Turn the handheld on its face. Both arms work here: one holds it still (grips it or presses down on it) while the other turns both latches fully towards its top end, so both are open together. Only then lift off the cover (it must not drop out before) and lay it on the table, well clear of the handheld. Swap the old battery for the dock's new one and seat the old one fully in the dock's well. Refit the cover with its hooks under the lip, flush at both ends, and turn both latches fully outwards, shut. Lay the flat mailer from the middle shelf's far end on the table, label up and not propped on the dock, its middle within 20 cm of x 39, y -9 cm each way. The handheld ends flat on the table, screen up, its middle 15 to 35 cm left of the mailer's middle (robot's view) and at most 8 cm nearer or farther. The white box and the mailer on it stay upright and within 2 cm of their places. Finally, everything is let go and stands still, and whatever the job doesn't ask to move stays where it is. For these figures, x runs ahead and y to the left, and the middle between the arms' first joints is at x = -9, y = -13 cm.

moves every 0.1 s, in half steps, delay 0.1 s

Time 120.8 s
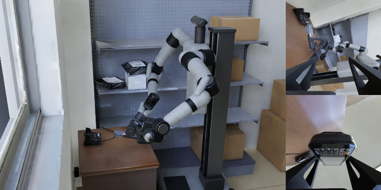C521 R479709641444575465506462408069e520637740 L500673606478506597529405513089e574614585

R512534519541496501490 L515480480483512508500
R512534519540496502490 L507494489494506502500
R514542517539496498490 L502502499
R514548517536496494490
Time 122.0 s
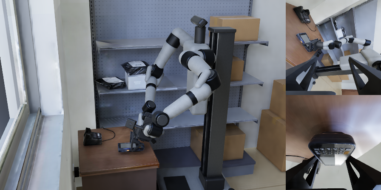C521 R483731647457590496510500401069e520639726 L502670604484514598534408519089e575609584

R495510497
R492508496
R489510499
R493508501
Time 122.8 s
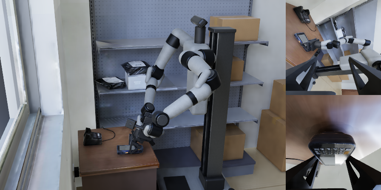C521 R481734646457590495510500401069e521639723 L502670604484514598534408519089e575609584

R498508507502500499521
R499508506502500499521
R499508506502500499519
R499506506
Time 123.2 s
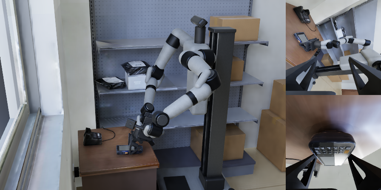C521 R481734646457590495510500401088e521640723 L502670604484514598534408519089e575609584

R502508506
R499506506
R501504504
hold
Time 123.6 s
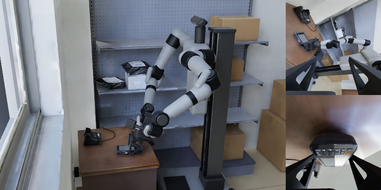C521 R481735647457590496510500401088e521639724 L502670604484514598534408519089e575609584

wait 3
R512472499
R523442500
R514414515506502498500
R499404531512502496500
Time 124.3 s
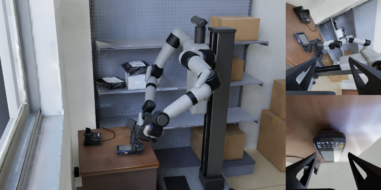C521 R486725645459591494511499401088e518636728 L502670604484514598534408519089e575609584

R464412554521502494500
R438422564525504490500
R422424569528506491500
R428426567530502489500
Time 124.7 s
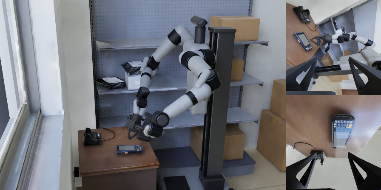C521 R477708656466594509510513401088e513625733 L502670604484514598534408519089e575609584

R433428563530502489500
R433424560528504491500
R438424564530502489500
R443424567531500491500
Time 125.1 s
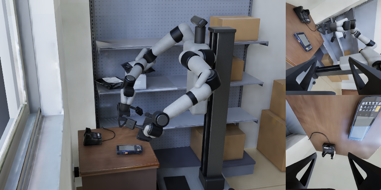C521 R464694669475593528511532406088e509612731 L502670604484514598534408519089e575609584

R452430578535498496500e493426478
R459434590536496497500e498424481
R470444585534494501500
R481456576531496504500
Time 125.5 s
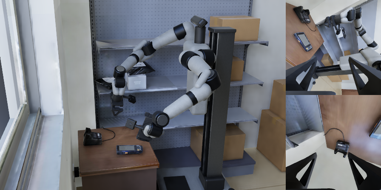C521 R456681685476585547514551415088e508601729 L502670604484514598534408519089e575609584

R494468573528496501500
R496470576530494502500e507452499
R495466575531492504500e511444494
R491464566527494505500
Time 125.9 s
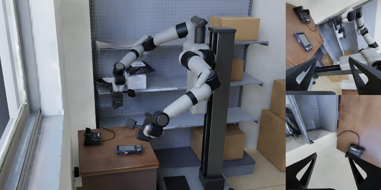C521 R456677701474573563518568429088e509594730 L502670604484514598534408519089e575609584

R494464563524494504500
R499470570527494502500
R501474566524494501500e512462496
R499478547518496504500e513460485
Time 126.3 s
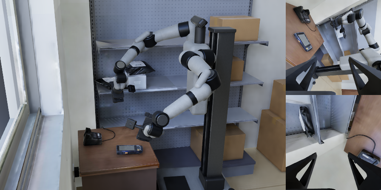C521 R456672713470561573520579442088e510588731 L502670604484514598534408519089e575609584

R495478529512496503500
R495480519510498503500
R500488526510498503500
R501490524508498501500e511476479
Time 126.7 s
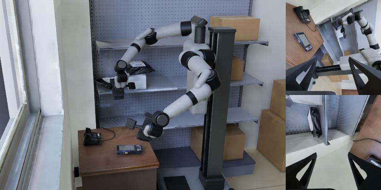C521 R455669717467556576520583447088e512583729 L502670604484514598534408519089e575609584

R500488520508498501500e512472470
R493484508505498503500
R496488501502498503500
R500494513504500502500
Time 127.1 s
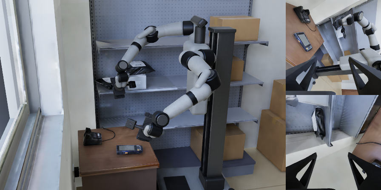C521 R455668720466552578521585452088e513580726 L502670604484514598534408519089e575609584

R501494514506500501500e510484474
R500494513e513482467
R495490497
R495492491
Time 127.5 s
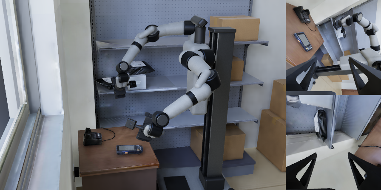C521 R455667723466550579522586454088e514579724 L502670604484514598534408519089e575609584

R497496500
R497496502
R498498501
hold
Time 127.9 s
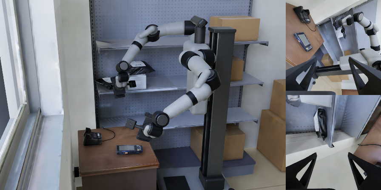C521 R455667723466550579521586454088e515578723 L502670604484514598534408519089e575609584

hold
R489486524505494491500
R479474544508486478500
R473466562513482472500
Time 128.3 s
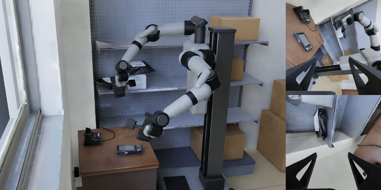C521 R454665726466551579530585458088e514578724 L502670604484514598534408519089e575609584

R472466568513482472500
R474472561511482469500
R478476560510482467500
R491490540507490479500
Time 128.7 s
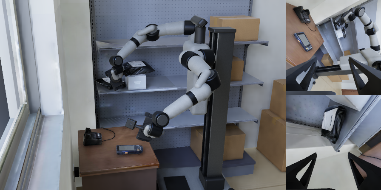C521 R447658739465552578553580471088e514579727 L502670604484514598534408519089e575609584

R492490545508492481500
R484486551509486473500
R491490543507490479500e495508529
R497504561506498488500e502500529
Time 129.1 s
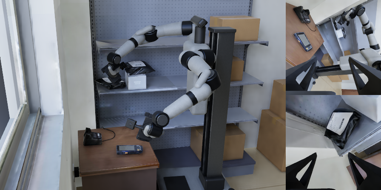C521 R444654748467552579565573479088e512581733 L502670604484514598534408519089e575609584

R488504560504494492500
R486500544501494494500
R492506557
R491510566e508490507
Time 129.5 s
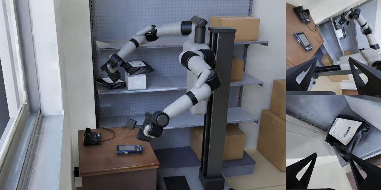C521 R442654758467553578568570481088e513581738 L502670604484514598534408519089e575609584

R491506553e508488497
R488498555
R481500553
R491504547
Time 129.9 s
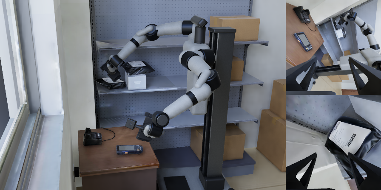C521 R439656769466553578569570482088e514580740 L502670604484514598534408519089e575609584

R499520531
R499542508e491524489
R501550494e492526486
R505542491
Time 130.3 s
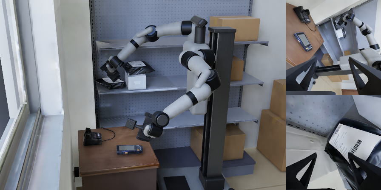C521 R440661774468553579569570481088e514582740 L502670604484514598534408519089e575609584

R504526482
R506524472
R509522457
R512520445
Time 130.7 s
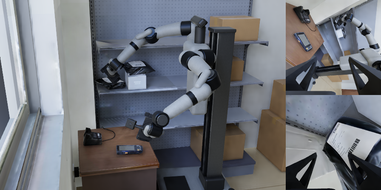C521 R440662772468551580567572482088e513584739 L502670604484514598534408519089e575609584

R514520440
R516520442
R514518443
R515516445
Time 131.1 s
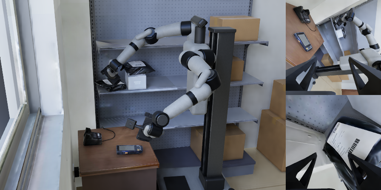C521 R441662763468551580567572481088e512584735 L502670604484514598534408519089e575609584

R514514446e500500464
R514516446e501500459
R508510443
R508510443
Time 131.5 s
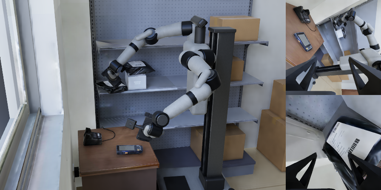C521 R443663754468552579568571481088e512584730 L502670604484514598534408519089e575609584

R507480457
R504452466
R507458451
R508478433e509490450
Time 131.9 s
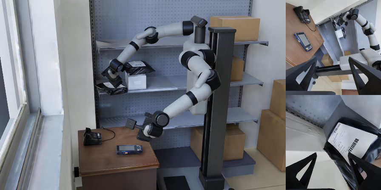C521 R444657747468553579568570481088e513582725 L502670604484514598534408519089e575609584

R510502429e507504444
R512510427500502510500
R514514433499508518500
R509510460501504512500
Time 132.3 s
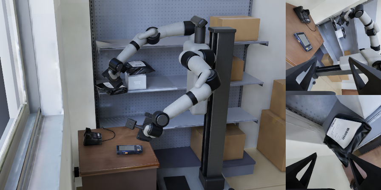C521 R448658733468552579563574477088e515582716 L502670604484514598534408519089e575609584

R511520476498506517500
R513524487495516527500
R514524492496520531500
R510520490497516532500
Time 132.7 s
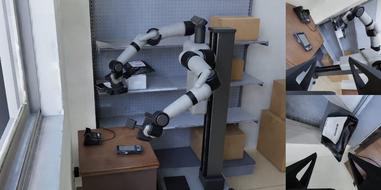C521 R450664729469550581548582468088e515582714 L502670604484514598534408519089e575609584

R511512494501508517500e491500527
R513512500501510514500e487502535
R508514514499514518500
R514522515498514517500
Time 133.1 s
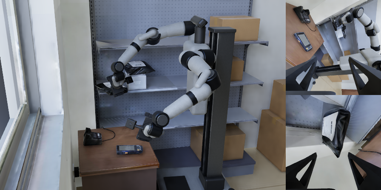C521 R452666728468547582532587462088e515582716 L502670604484514598534408519089e575609584

R512518503500508513500
R512514499500506510500
R508510501500506510500
R510510500500506510500e494506515
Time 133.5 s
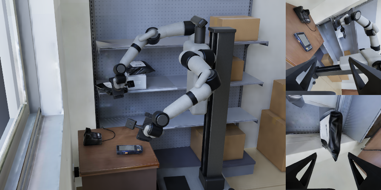C521 R454669727469546583521588459088e514582719 L502670604484514598534408519089e575609584

R511510504503506510500e495506517
R510512503501506507500
R506508501
R504504502
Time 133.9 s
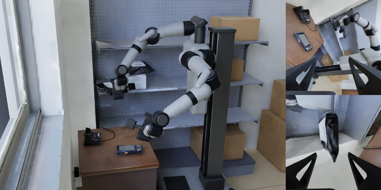C521 R455671727469545584515590458088e514582720 L502670604484514598534408519089e575609584

R504502502
R504502502
R504502502
R504502502
R504502502
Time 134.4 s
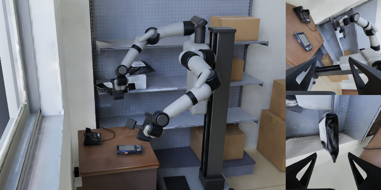C521 R455671728469544584515590459088e514582720 L502670604484514598534408519089e575609584

hold
hold
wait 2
R494516518504504502500
R490530536508510504500
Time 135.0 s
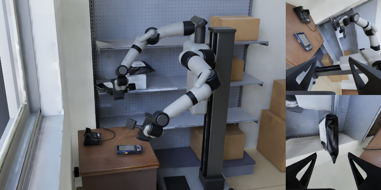C521 R455672729470543585515590459088e513584721 L502670604484514598534408519089e575609584

R488538553510510503500
R488536563510508503500
R490528559506504501500
R490520556
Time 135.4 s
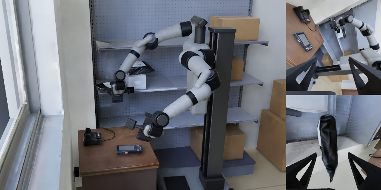C521 R453678739475537589511593464088e512591722 L502670604484514598534408519089e575609584

R491504537503502500483
R494492518507502502483
R496488508508500504475e499504508
R497488505510498503485e498504507
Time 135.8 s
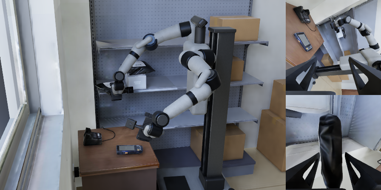C521 R452678745475533591509594468063e511592724 L502670604484514598534408519089e575609584

R498490507508500501476
R497490510510500503485
R496490508507500502463
R496490508503500500470
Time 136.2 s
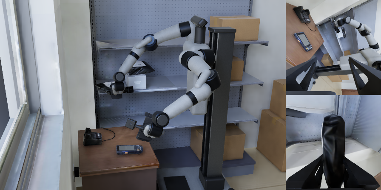C521 R452676746475529592508596472037e511593725 L502670604484514598534408519089e575609584

R498492507503500500463
R497494502501498502464
R497494502501498502464
R497496502
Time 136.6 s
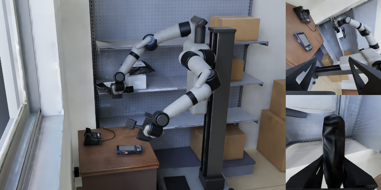C521 R452676746474528592508596473036e511593725 L502670604484514598534408519089e575609584

R497496502
R494476492497500500490
R494456482494500499490
R491442476493500498490
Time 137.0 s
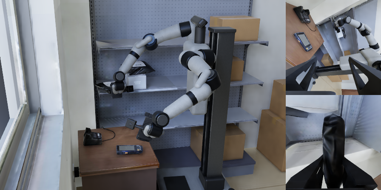C521 R451672745474529592508596472034e512590725 L502670604484514598534408519089e575609584

R492442473492500499466
R492462483494500499467
R495482494498498501467
R496494498
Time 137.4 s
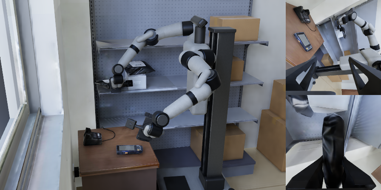C521 R451666742475533591509595469033e513585725 L502670604484514598534408519089e575609584

R494494499
R493494498
R496496498
R494496499
R496496498
R497496500
R497496500
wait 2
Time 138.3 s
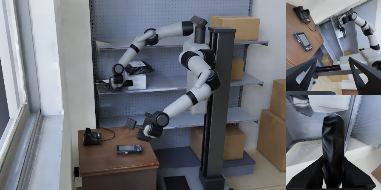C521 R451665742474533591509595469032e513584724 L502670604484514598534408519089e575609584

hold
R503496472499498498490
R507496441499494498490
R506498447497494500490
R510500439496492498490
R517502438496494495490
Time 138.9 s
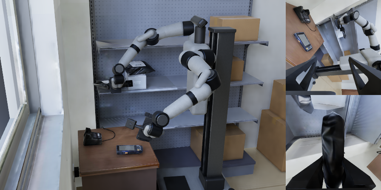C521 R451664733470534589510594468032e514583720 L502670604484514598534408519089e575609584

R520502431496494495490e509496457
R521506420495492497490e513496449
R515502419495490497490
R516502429495492497490
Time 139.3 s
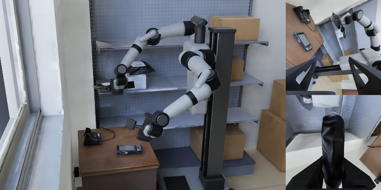C521 R453663718464535586513594467032e515582713 L502670604484514598534408519089e575609584

R518504432495494497490
R522506427496494495490
R523506426496492495490
R531518430495484494490e519496460
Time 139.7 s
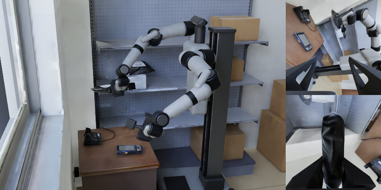C521 R455662705459538583515592465032e517582707 L502670604484514598534408519089e575609584

R539526434497476492490e521490466
R531520455498484494490e507494487 Le502496499
R522516470496490495490
R509510493e497502505 Le502496499
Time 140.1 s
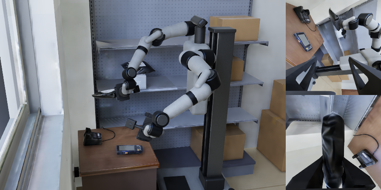C521 R459665694450541577522591466032e520581703 L502670604484514598534408519089e575609584

R510510503e493504511 Le502498499
R525524493498488494490
R528526493499486496490e495496514 Le502498499
R540534486497478492490
